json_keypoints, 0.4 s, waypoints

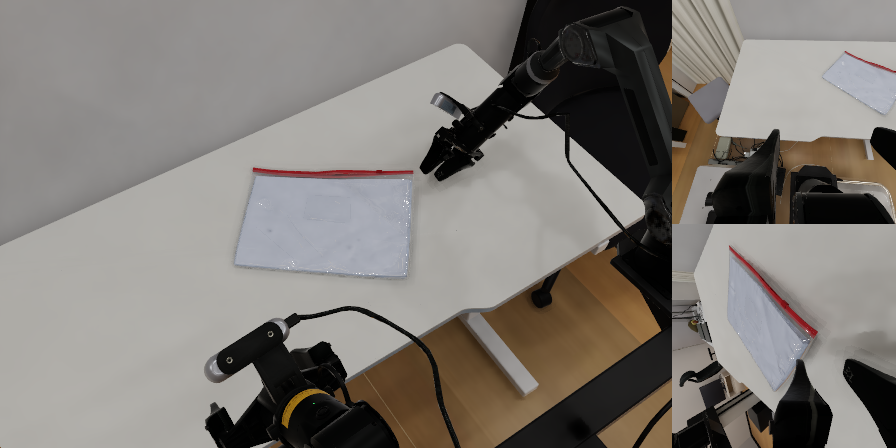R 408 -211 57, 9 72 -69, -11 -68 -73, 47. L 83 325 348, 70 8 -71, 8 -100 -3, 100. Camera -210 408 1064, 49 -31 -81, -54 -84 0
{"right": {"points": [397.3, -297.5, 139.3, 411.8, -188.2, 81.1, 404.2, -233.6, 32.5]}, "left": {"points": [-1.3, 315.5, 432.7, 87.6, 265.4, 345.7, 78.1, 384.8, 349.7]}}

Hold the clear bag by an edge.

{"right": {"points": [403.1, -297.9, 126.5, 418.1, -185.7, 74.6, 410.1, -228.1, 23.6]}}
